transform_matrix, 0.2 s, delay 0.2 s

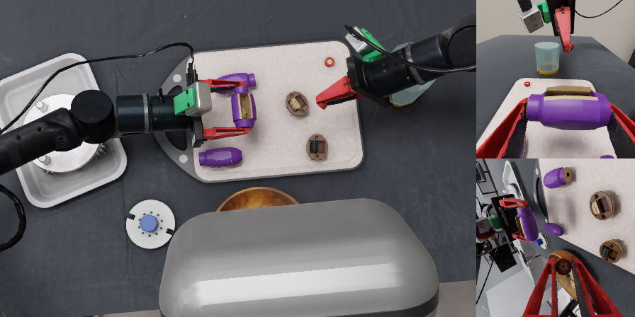R 380 -130 142, -9 79 -61, -13 -62 -77, 16. L 393 6 113, -2 -98 -17, -100 2 0, 67. Camera 154 39 1038, 17 -2 -99, -12 -99 0
right matrix: 0.987 -0.133 -0.092 0.380 -0.010 -0.619 0.785 -0.130 -0.161 -0.774 -0.612 0.142; gripper: 0.016
left matrix: 0.001 -1.000 -0.022 0.393 -0.172 0.022 -0.985 0.006 0.985 0.005 -0.172 0.113; gripper: 0.067

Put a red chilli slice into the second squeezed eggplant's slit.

right matrix: 0.552 -0.832 -0.054 0.392 -0.365 -0.300 0.881 -0.069 -0.750 -0.467 -0.470 0.169; gripper: 0.009
left matrix: -0.002 -1.000 -0.022 0.393 -0.171 0.022 -0.985 0.006 0.985 0.002 -0.171 0.113; gripper: 0.026
